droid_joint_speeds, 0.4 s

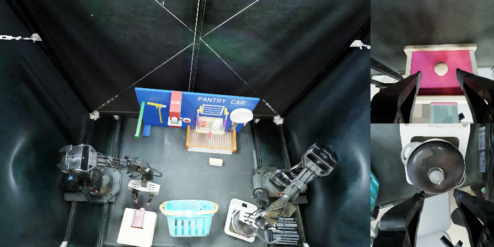R joints 44 -17 29 0 77 150, -193 -279 176, 0 -1 -100, -25 -97 1, 40. L joints 6 -2 45 -38 63 -55, -104 231 79, -57 10 -81, -15 -99 -2, 48. Camera -231 66 1244, 45 -4 -89, 1 -100 5

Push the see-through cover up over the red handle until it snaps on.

[0.00, 0.00, 0.00, 0.00, 0.00, 0.00, 0.34, 0.02, 0.00, -0.01, 0.01, 0.02, 0.01, 0.18]
